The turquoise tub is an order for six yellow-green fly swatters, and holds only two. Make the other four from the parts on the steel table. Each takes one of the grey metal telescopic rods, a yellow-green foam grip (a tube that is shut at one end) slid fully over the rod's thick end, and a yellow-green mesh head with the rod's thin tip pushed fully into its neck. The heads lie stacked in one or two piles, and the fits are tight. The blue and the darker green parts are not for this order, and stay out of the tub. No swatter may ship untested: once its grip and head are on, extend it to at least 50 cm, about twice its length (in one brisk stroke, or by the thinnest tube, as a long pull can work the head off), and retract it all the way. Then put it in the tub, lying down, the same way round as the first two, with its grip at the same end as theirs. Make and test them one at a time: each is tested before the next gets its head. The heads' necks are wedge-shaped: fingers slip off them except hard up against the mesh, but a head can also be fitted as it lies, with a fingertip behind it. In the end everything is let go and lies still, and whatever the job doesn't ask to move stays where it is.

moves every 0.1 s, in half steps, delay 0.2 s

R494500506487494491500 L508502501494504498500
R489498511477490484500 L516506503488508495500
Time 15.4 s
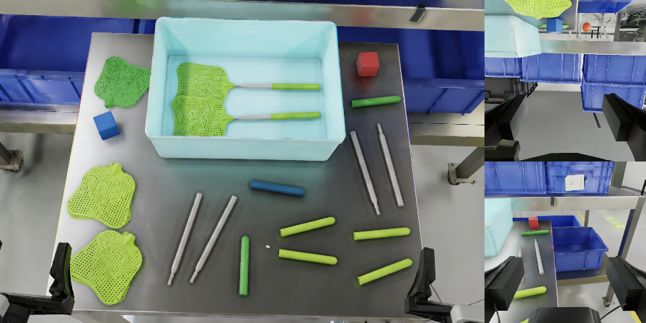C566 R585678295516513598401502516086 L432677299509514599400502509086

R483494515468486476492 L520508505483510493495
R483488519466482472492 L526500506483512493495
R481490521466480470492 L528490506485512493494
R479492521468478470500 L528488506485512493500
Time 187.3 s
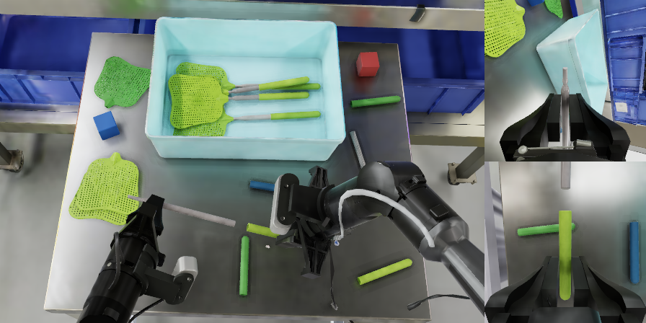C566 R521691304454589501486493401012 L474679314520542588529411536008

hold
R494498500500502500500
R488498501
R482496501500506500500
R484498499
R484498501
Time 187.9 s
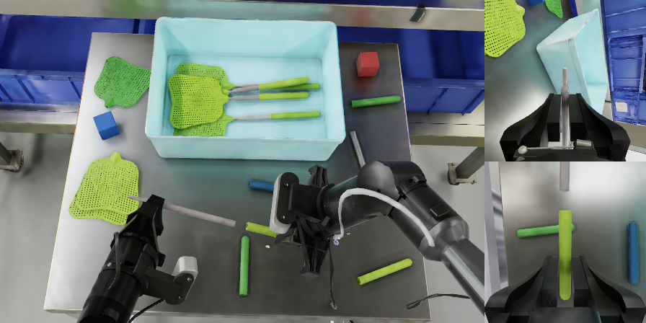C566 R520690304454589501485493401012 L474679314520542588529411536008

R484498503
R488500507
R494500506
R496502506
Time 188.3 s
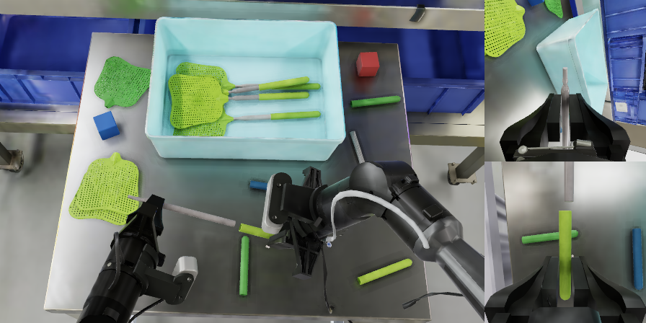C566 R518690303454589500484492402012 L474679314520542588529411536008

R498502504
R498502504
R498502504
R498500504
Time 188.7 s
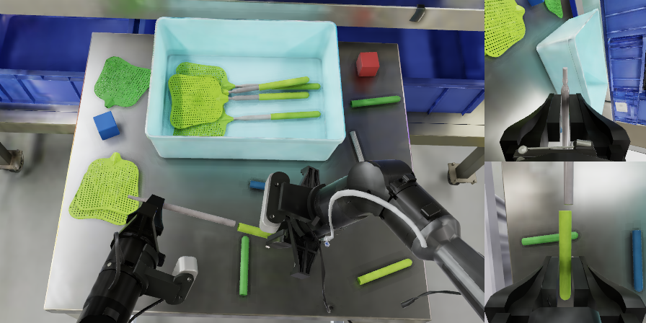C566 R517690304454589500484491402012 L474679314520542588529411536008

R498500504
hold
hold
hold
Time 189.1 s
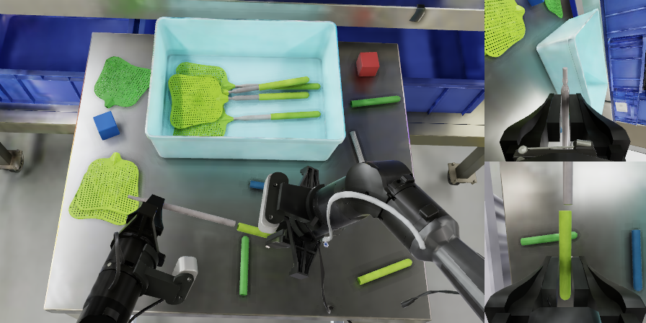C566 R517690304454589501484492402012 L474679314520542588529411536008

hold
R498498504
R494498506
R494498506
R496500502
hold
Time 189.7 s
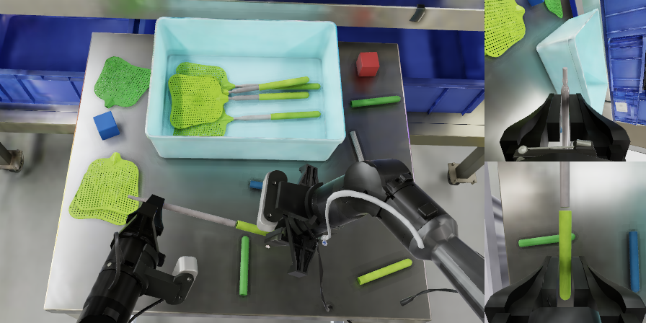C566 R517690305454589501483493402012 L474679314520542588529411536008

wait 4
R496498500
R492498501
R490496501
R488496501
R490496499
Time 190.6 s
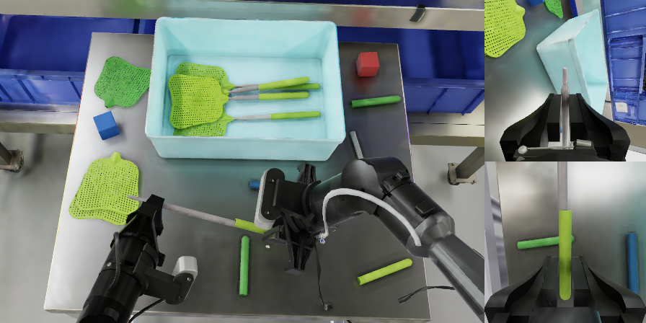C566 R516690305455589501483493402012 L474679314520542588529411536008

R492496499
R494496496 L502498498
R494496496
R494496496 L504498498
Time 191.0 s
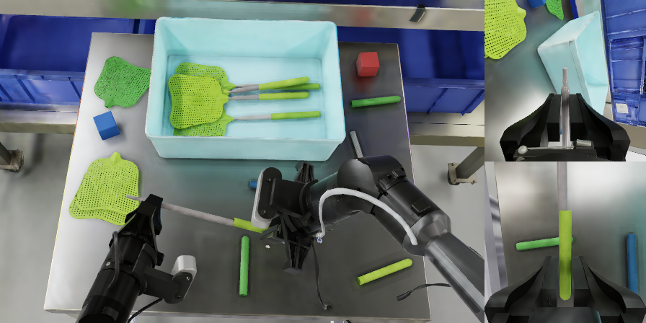C566 R515690306455589501483493402012 L474679314520543588529411536008

R494496496
R494496496
R496496498
R496496498
R496496498
R496496498
R496496498
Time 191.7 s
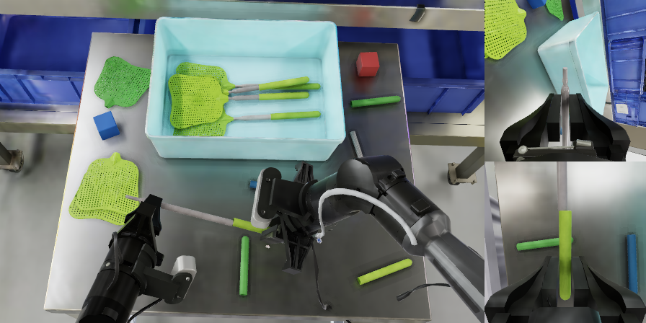C566 R515690306455589501483493402012 L474679314519542588529411536008

R498498498
R498498498
R498498498
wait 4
R502500498
R506500496
R508502493
R512502493
R510502493
R508502495
R508502497
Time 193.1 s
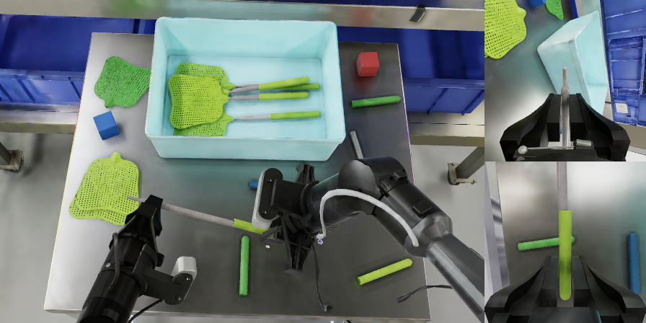C566 R516690305455589501482492402012 L474679313520542588529411536008

R508502497
R506502498
R506502498
R504502500 L496500502
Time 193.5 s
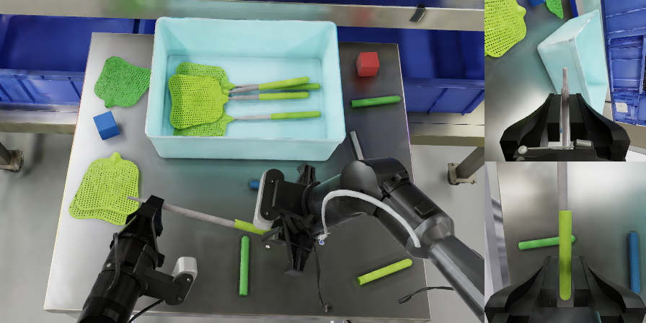C566 R516690305455589501482492402012 L474679313520543588529411536008

R508506503 L492500503
R510508503 L490500505
R510508503 L490500505
R508508501 L490500503
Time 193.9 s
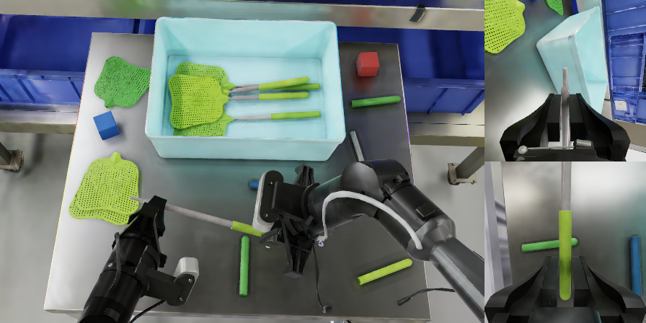C566 R515689304453588501484492402012 L475679313522543588528411536008

R508506503 L490500503
R506506504 L490500503
R504504504 L492500503
R502502502 L494500502
L496502500
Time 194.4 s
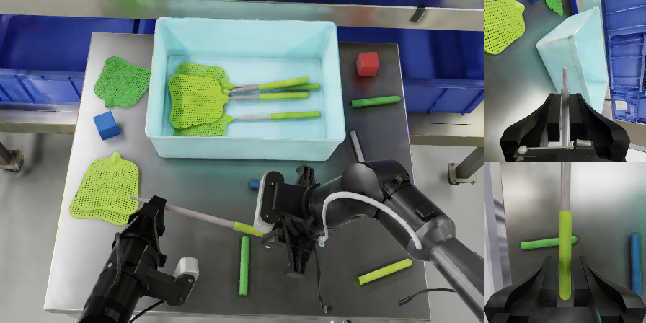C566 R516689304454589501484493402012 L475678313521543588529411536008

hold
hold
hold
hold
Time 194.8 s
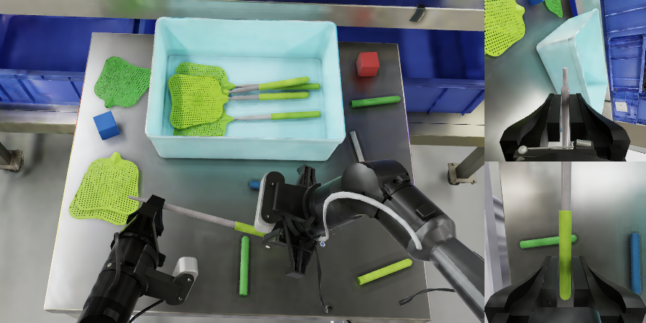C566 R516689304454589501484493402012 L475678313521542588529411536008

hold
R496498502
R492498503
R490496503
R486494505
R488492503
R490494501
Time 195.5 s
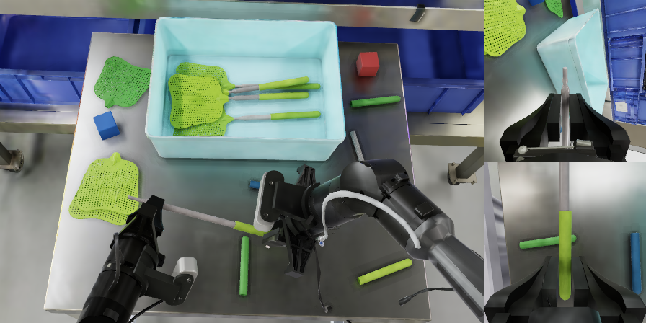C566 R516690304455589501483492402012 L474679313520542588529411536008

R492494499
R494494498
R494494500
R494496500
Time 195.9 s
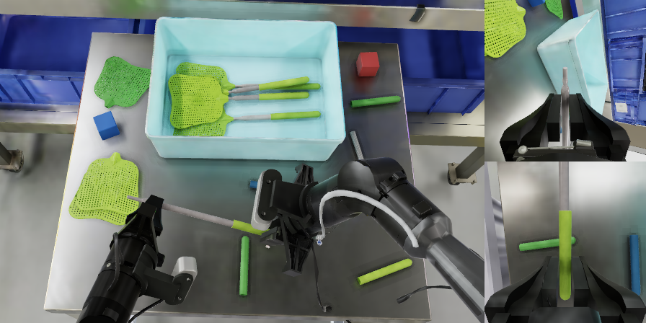C566 R515689305455589501483492402012 L474679314520542588529411536008

R494496500
R496498498
hold
hold
hold
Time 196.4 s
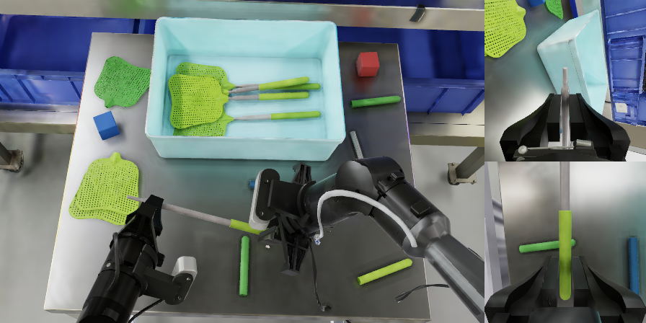C566 R514689305454589501483493402012 L474679314520542588529411536008

R494494502500500502500 L510502497498504500493
R486490505500500504500 L518504493496508500493
R481486509502502506500 L527508490496510500493
R477482512503502508500 L533508488494512498493
R473476514505504510500 L541510483494514498493
R469474516505504512500 L545510481494516498493
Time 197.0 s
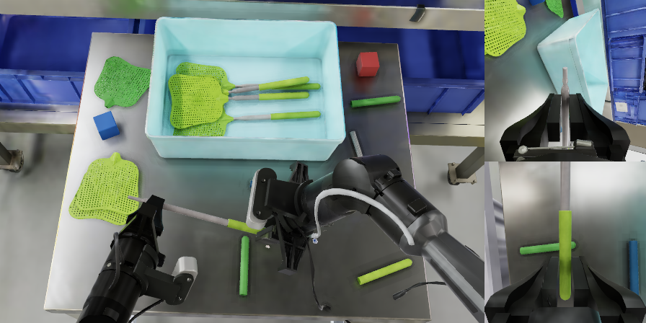C566 R513689305454589501484493402012 L475679313521543588529411536008

R467470518505506514500 L551512477492520499493
R465468520507506516500 L554514474492520499493
R461464523509508517500 L558514470492522499493
R458458527511508519500 L564516466490526497493
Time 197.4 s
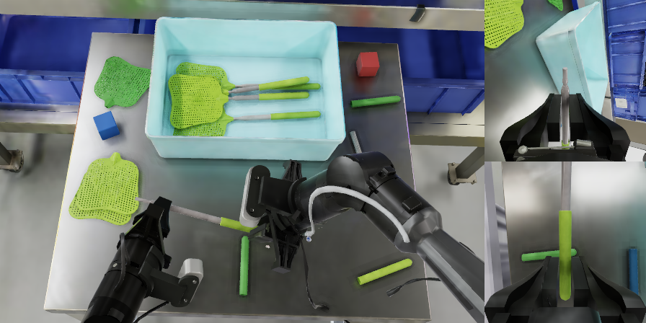C566 R510687305453588500485492401012 L477679313523543587529411536008

R452452529513508521500 L570514463490528497493
R444446534514508523500 L577516459488530495493
R440440534516508527500 L585516454488534495493
R434436537516510529500 L593518450485538493493
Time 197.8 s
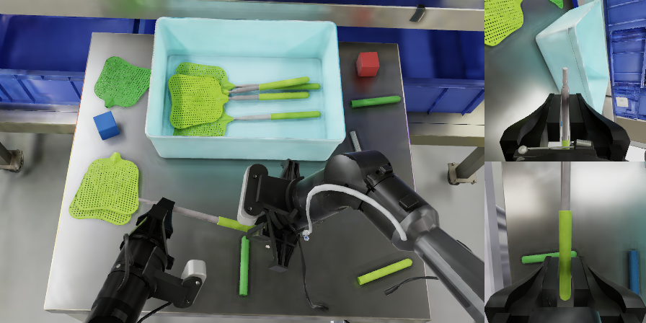C566 R509687306452588500485491402012 L478679313523543587529412536008

R430434535516510527500 L603518445485538493492
R424432535518510527500 L606520443485538493492
R430436533516510527500 L601520445486538495492
R436438532516510525500 L595520448488536495492
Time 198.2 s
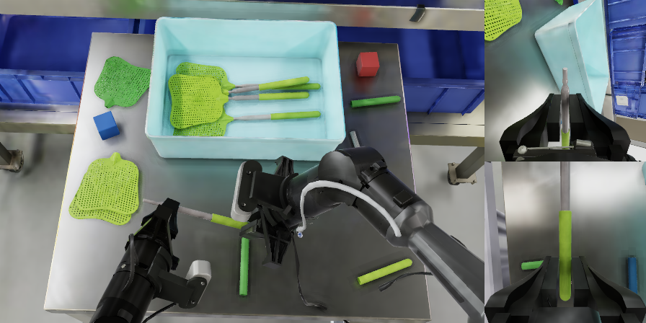C566 R506686306451587500485491402012 L481680312525544587529412536009

R438438534516510525500 L593518450488534495492
R438438534516510523500 L593518450488532497492
R442440532518508523500 L587518450488532497492
R438436530516510525500 L591516446488532497493
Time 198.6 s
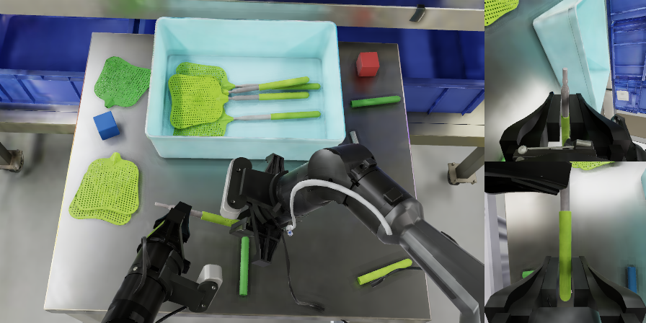C566 R503686307450587500485491402012 L484681312526544586529412537008

R432432529516510527500 L596516443488534495493
R432430527514512529500 L596514443488536495493
R432430525514512529500 L594514444487538493493
R432428525514512531500 L594514442487538493493
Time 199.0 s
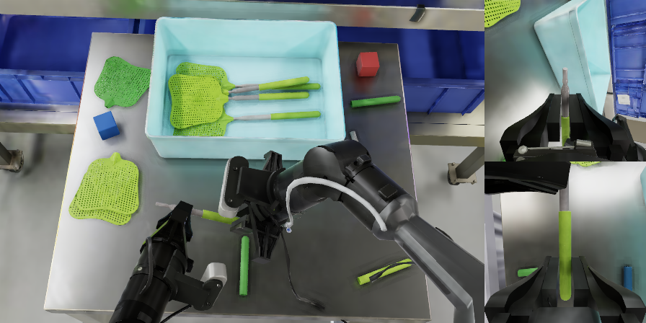C566 R504687308453588500486493401012 L485681312523544587529412537008

R431428523514512531500 L594512442485538493493
R431426523514514533500 L594512442485540493493
R431426523514514533500 L594512444487540493493
R432426525514514533500 L594512444487540493493
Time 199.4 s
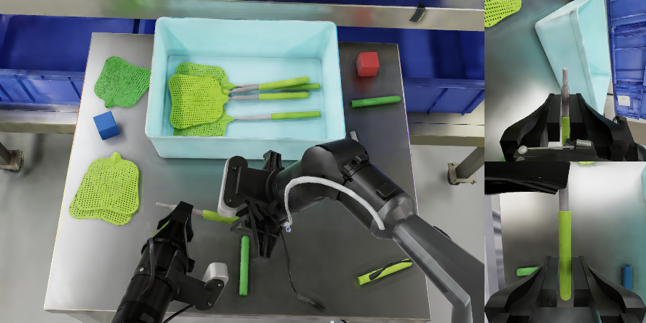C566 R504687308454589500486493401012 L485682312522544587529412537008

R432426525514514533500 L594512444485540493493
R432426525514512533500 L594512442485540493493
R432426525514512533500 L594512442487540493493
R432426525514512533500 L594510444487540493493
R432426525514512533500 L594510444485540493493
R432426525514514533500 L594512442485540493493
R449446517512510523490 L567508457490528495493
R469466510507506514490 L542506473494518496493
R484484503502502506490 L519502487498508498493
R502502496500498498490 L496500500500498500493
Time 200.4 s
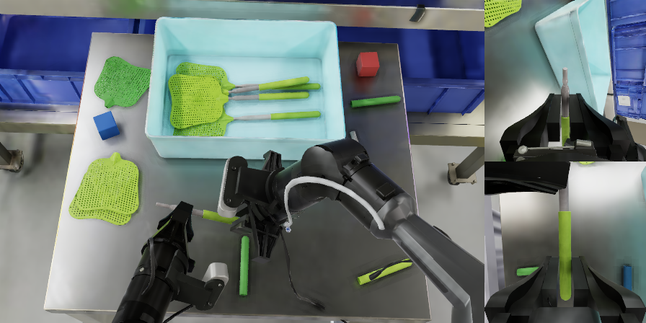C566 R504687308454589500486493401012 L485682312522544587529412537008

L500502498500500500527
L502502498500500500527
L502502496500500500520
R500496500 L502500496
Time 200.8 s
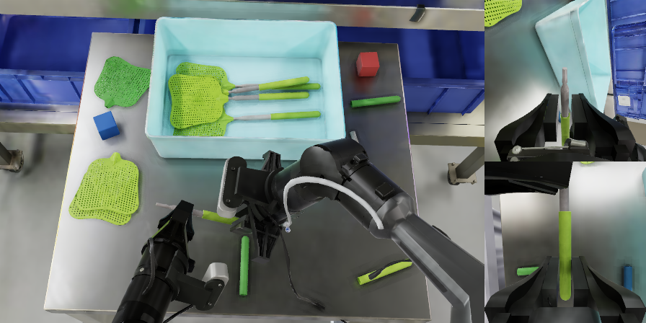C566 R504687308454589499487492401012 L485682312522544587529412537022

R500496500 L502498496
hold
hold
L479488485498498498500
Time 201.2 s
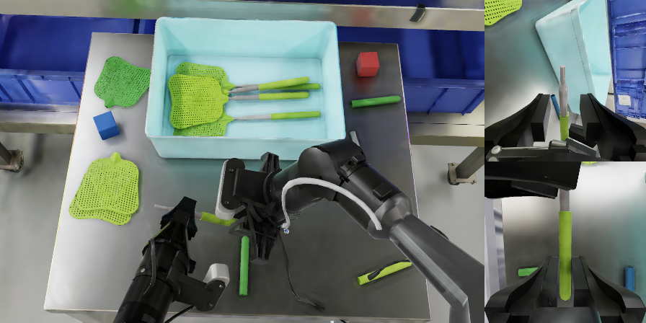C566 R503687308454589499487492401012 L485682312522544587529412537034

L458478473496494496500
R522504501 L447482486489482491500
R544512499504498500490 L444496506485472485500
R549522511515494491490 L453510523481466479495
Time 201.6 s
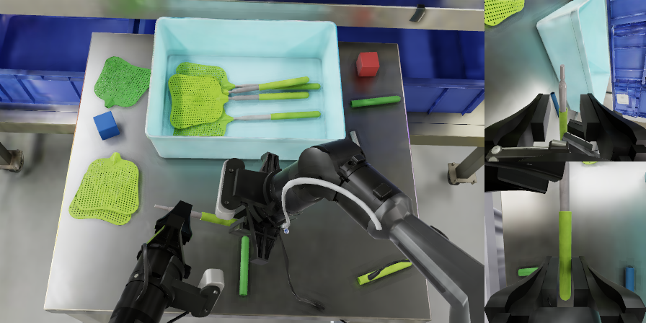C566 R503687307454589499487492401012 L483680309522545587527412539034

R542526525527490486490 L462510533480464475495
R531526538535486482490 L468510534478462471495
R525528540537484477490 L476516534478464471500
R521526543539482477490 L480520531476466472500
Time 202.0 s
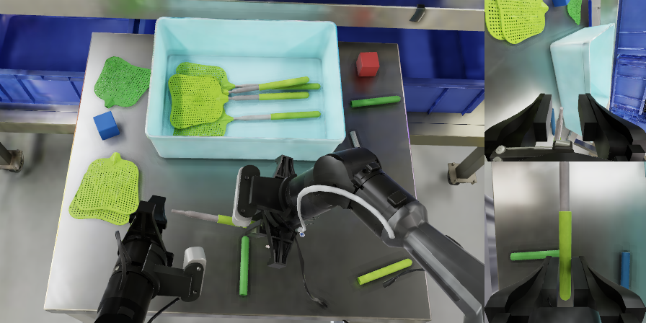C566 R511691309459591506490502400012 L473680313509551585507414551029

R521526543539482477490 L482522531476468472500
R521528545539484477490 L484522531478468469495
R521526547540484475490 L486522531478468469495
R521524549540484475490 L488520533478470467494
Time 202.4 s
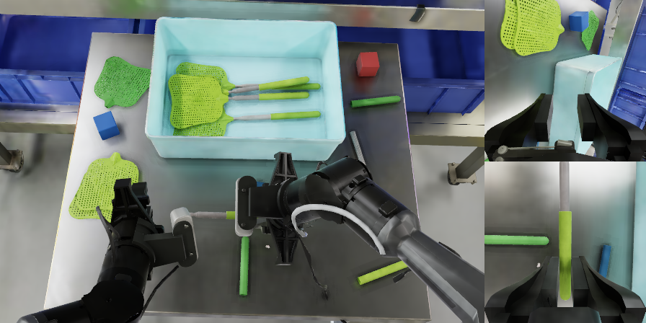C566 R514695313468593517500518402012 L468683318498559581486420559027

R519524551541484477490 L490518533478470467500
R513516539531488484490 L492518533478470467500
R504508530519492491490 L494518534480472467500
R499504520512494495490 L494516536480472465495
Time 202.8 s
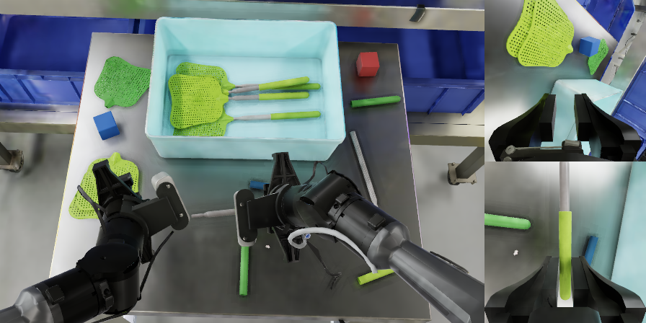C566 R518699319478592533512536407012 L461686324488570570460432561020

R497502516508496497490 L497514538482472465495
R497502516508496499490 L501512540483472463495
R497502516508496499490 L501510540485472463500
R497502514508496499490 L501508542485472461500
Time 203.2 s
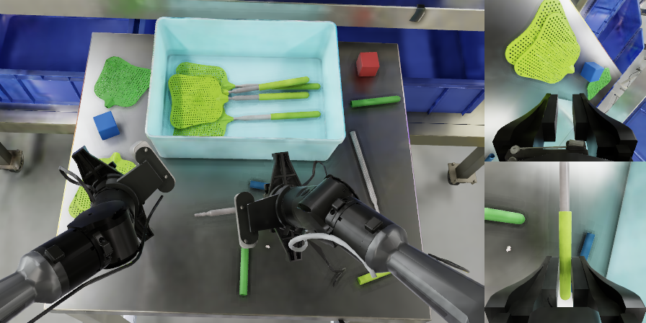C566 R518699319479592534513537408012 L456689327483579559441444558015

R501502508504496498490 L501506544487472461500
R500500504 L501506546487470461500
L499504546489470463500
L497502548489468463494
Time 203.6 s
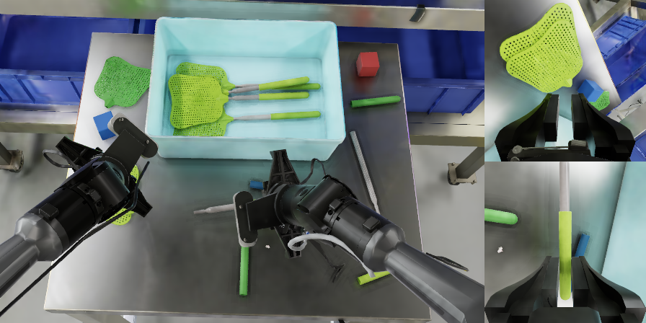C566 R517700321479591536515540409012 L451693333484588544421461548014

L495500550491468462494
L496500552491468462500
L496498552493466462500
L496496552495466462500
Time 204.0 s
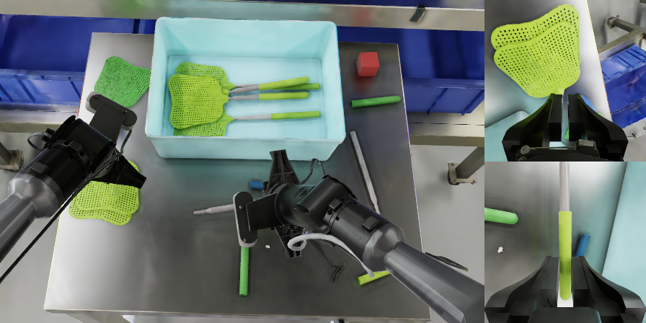C566 R517700321479591536515540409012 L447697337487594532410475535006

L498494552498468464500
L503488546502476470500
L511490539508484477495
L514494533511492481495
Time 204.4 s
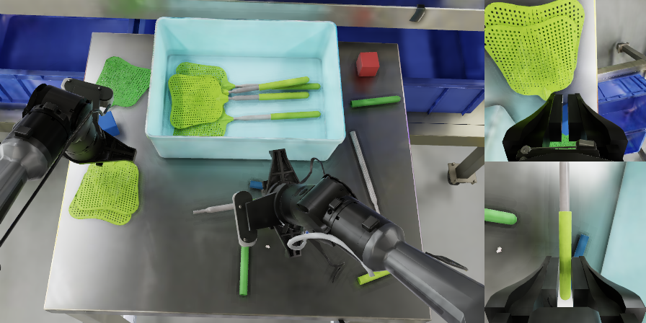C566 R517699321478591537515540410012 L442700342494598518402491517006

L518494531513494483500
L518494533515494483500
L516492535517494483500
L517490537519494483500
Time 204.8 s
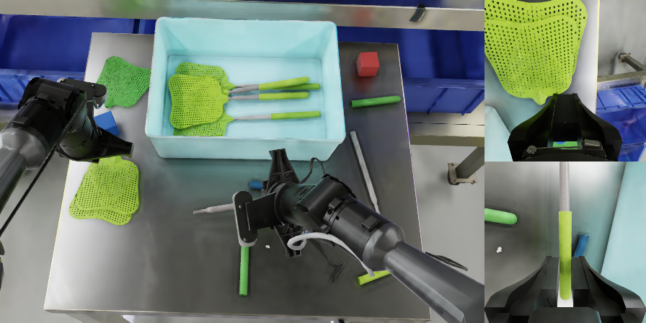C566 R517699321479591536515540410012 L442703342495599514401493514000

L519490539519494483500
L518486535519496485500
L518484533519496485500
L520478533519498487500
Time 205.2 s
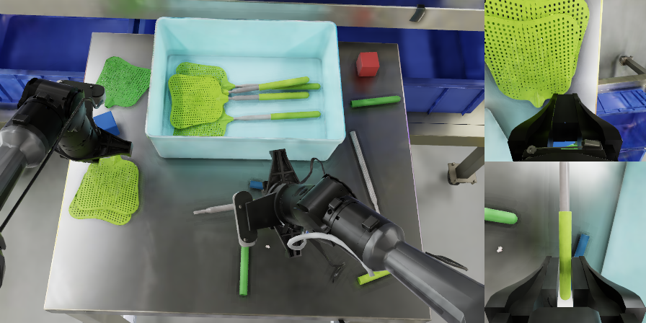C566 R517699321479591536515540410012 L441705342496599513401495512000

L520478533519498487500
L520478531519498487500
L518478531519496487500
L516478529517498489500
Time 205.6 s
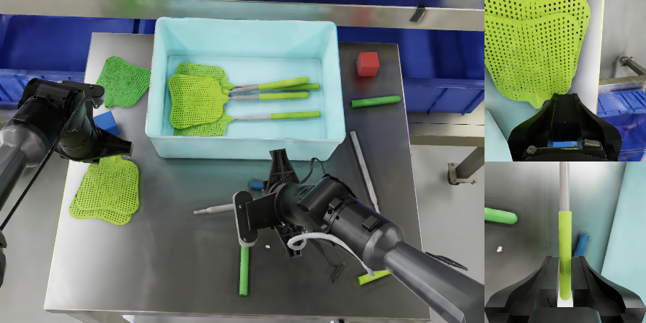C566 R517699321479591536515540410012 L442706343497599514401496511000

L512482523515498491500
L507486516510500495500
L503492508506500498500
L500496504
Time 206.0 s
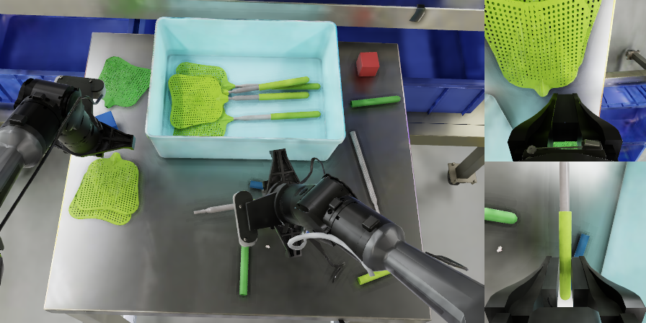C566 R517699321479591536515540410012 L444704346501598519401499510000

hold
hold
hold
L501518510
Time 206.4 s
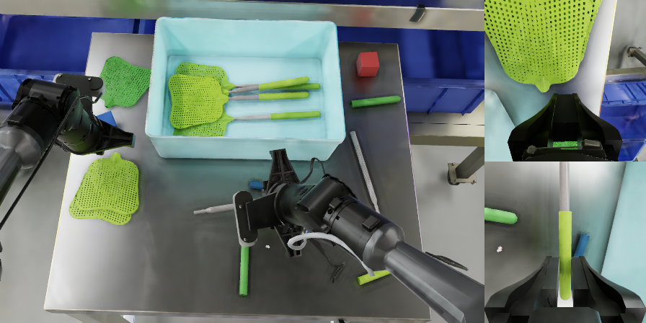C566 R517699321479591536515540410012 L444703346502598521401500510000

L503536520
L507542512
L512542497
L527526486498516500500
L543516481498532502500
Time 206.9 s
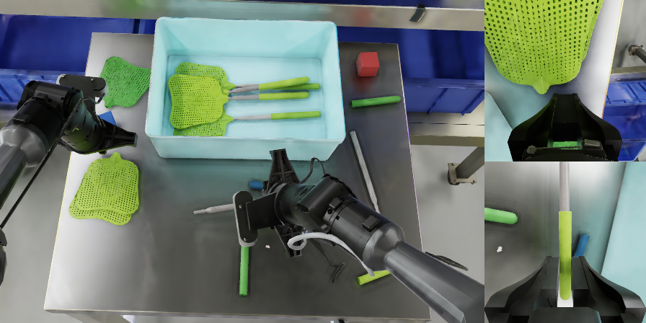C566 R517699321479591536515540410012 L444707348502598522401500510000

L555510478500544502500
L557506476500550500500
L554502474500550500500
L552500472500552500500
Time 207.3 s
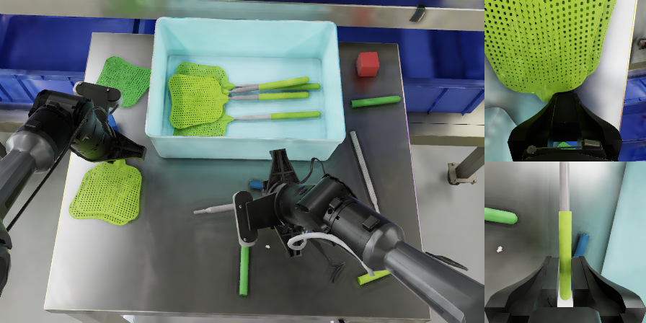C566 R517699321479591536515540410012 L449709346505598521403500525000

L550500467500550500500
L548502465500550500500
L545502461500550500500
L543502459500552500500
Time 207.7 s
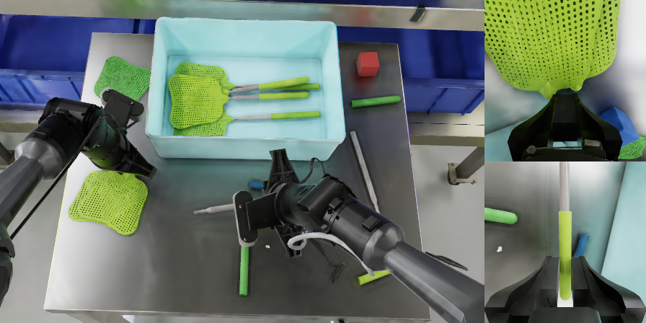C566 R517699321479591536515540410012 L456709342511598519414500551000

L541502457500552500500
L539502455498550500500
L535504452498550500500
L533504448498550500500
